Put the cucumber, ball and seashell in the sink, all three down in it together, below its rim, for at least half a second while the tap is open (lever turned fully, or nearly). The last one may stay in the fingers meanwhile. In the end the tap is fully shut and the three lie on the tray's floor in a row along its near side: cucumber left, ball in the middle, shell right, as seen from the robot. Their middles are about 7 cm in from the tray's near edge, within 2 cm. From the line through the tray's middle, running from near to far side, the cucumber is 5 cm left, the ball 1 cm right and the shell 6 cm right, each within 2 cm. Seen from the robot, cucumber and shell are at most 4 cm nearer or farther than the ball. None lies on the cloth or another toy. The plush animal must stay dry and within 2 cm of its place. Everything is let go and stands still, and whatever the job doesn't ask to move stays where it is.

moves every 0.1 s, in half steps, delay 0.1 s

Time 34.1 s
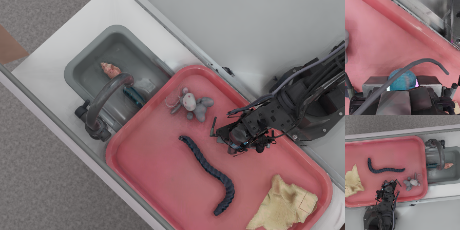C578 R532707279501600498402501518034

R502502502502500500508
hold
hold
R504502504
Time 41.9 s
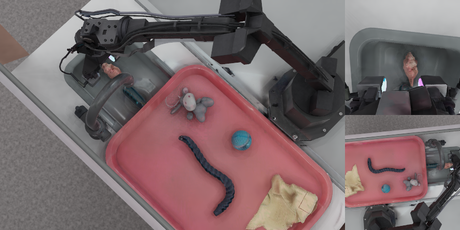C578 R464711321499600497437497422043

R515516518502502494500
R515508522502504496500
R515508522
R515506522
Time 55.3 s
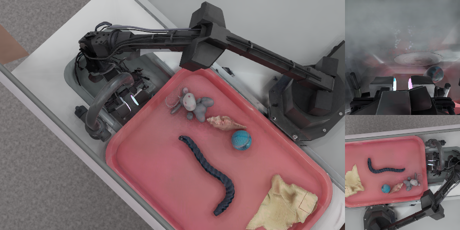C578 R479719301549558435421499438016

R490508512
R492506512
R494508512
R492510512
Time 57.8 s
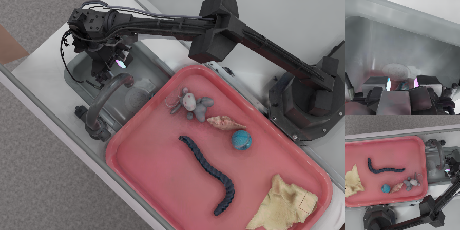C578 R472712319531591472456488411033

R498470550498450546508
R502474546494454546506
R509488532497448536505
R515500520503442528500
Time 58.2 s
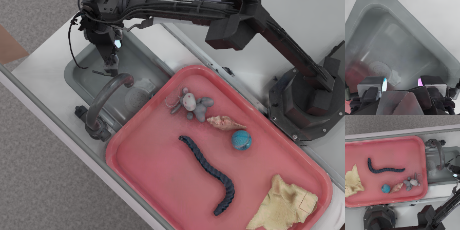C578 R471708329510597478498478402043

R516512499507436522500
R518518485507434522500
R521524479503432524500
R521526473499432524500
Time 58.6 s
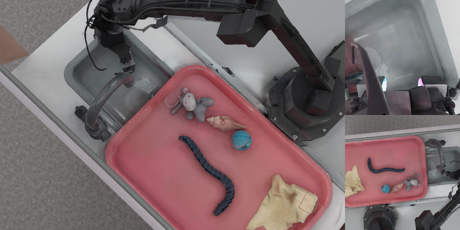C578 R474711330501598483545484412043

R523528477499442518500
R521528479500448514500
R523534479504462504500
R525540481506474498500
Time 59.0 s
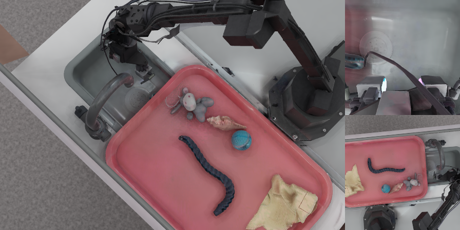C578 R478717326497598482577491437043

R516526487506486498500
R508512498504494498500
R502504502
R502504502
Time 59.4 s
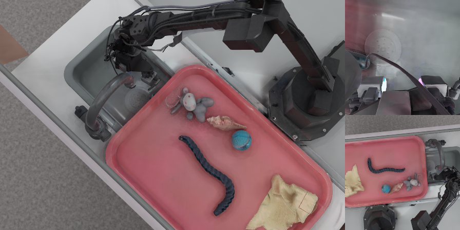C578 R479720324498599484582493444043

hold
hold
hold
hold
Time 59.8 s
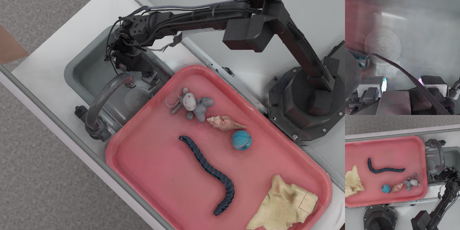C578 R479720324498599485583493444043

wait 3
R504506500
R506508498498500502500
R510512498
R510512498
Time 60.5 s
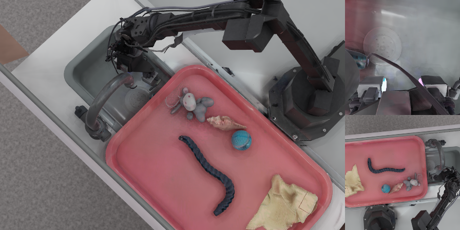C578 R480722325498599486583494445043

R510512496
R510512496
R510506492
R510500490498502502500
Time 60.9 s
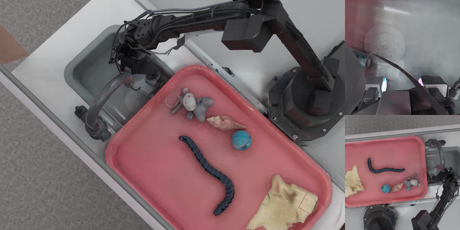C578 R481724324498599486583494445043

R506496492
R504496490
R506496488
R508494488498502502500
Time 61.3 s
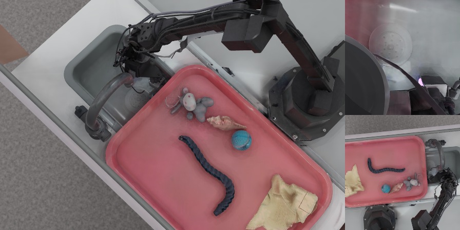C578 R484725323499599485583493444043

R502494488490502506500
R494494488484502513500
R492496490482502513500
R494500490482502511500
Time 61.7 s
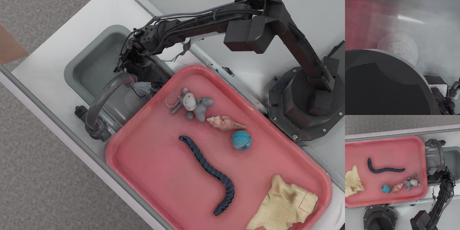C578 R483725319494597478584493446043

R494500494484502509500
R498500492484502507500
R498498488482500507500
R500498488482502507500
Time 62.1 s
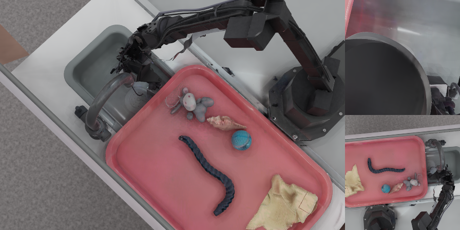C578 R481725317486594468585495448043

R496498494484502507500
R492496496486502506500
R488496496486500506500
R490494498490500506500
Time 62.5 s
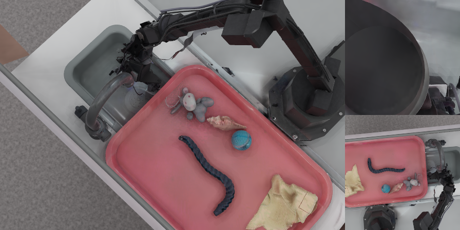C578 R480725315482590460585494448043

R492494508494502502500
R492492514
R493494516
R494496514
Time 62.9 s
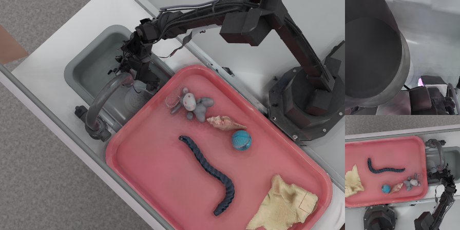C578 R479725316481588458585494448043

R492494514
R494494514
R496494512
R498496506
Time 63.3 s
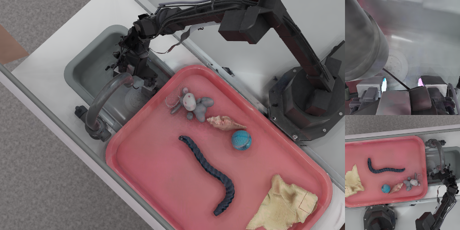C578 R478724318480588457586494448043

R500496504
R500496504
R500496502
R500496502
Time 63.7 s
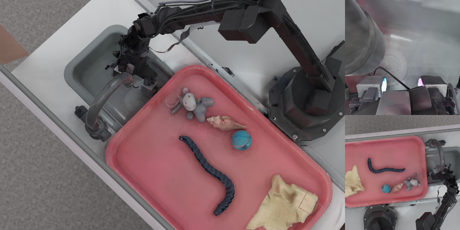C578 R478724318480588457586494449043

hold
hold
hold
hold
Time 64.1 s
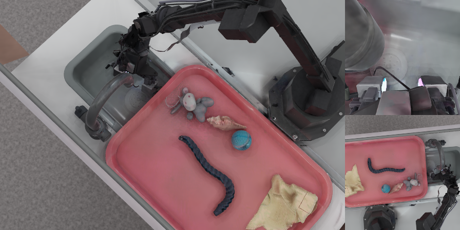C578 R478724318480588457585494448043

hold
R487474516514506492500
R475450533527510483500
R471440539529518479500
R475436535525526475500
R481456523517542473500
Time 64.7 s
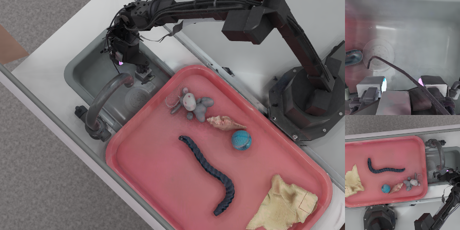C578 R476717326492596472575488435043

R483472517511556476500
R484480515505560476500
R483478519503560476500
R484484511499560476500
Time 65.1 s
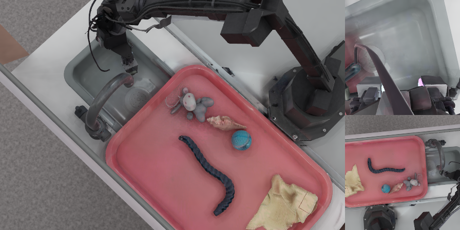C578 R474709330501598480540481410043

R486488502495562476500
R490494492501556472500
R492502486509548468500
R497512474511544462500
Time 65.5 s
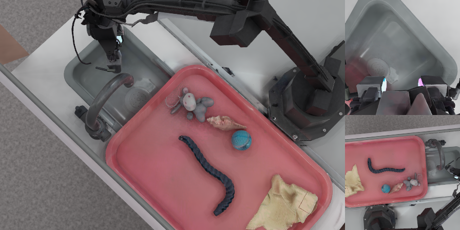C578 R472706330511597478493478403043

R501520460509544458500
R502524448502544454496
R502524446498548454500
R504526452493546458495
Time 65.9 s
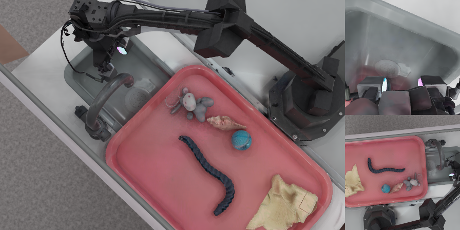C578 R473709322533591474454492412041

R504524456489544462500
R501514472493524478500
R500506488496506494500
R498500492
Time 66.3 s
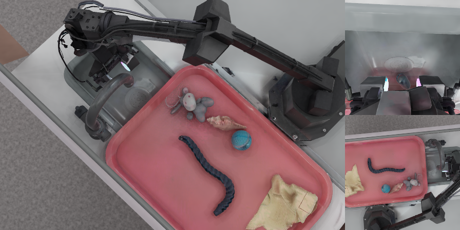C578 R473712316544581461433501426038

R498498494
R498498494
R498498494
R498500494
R498500496
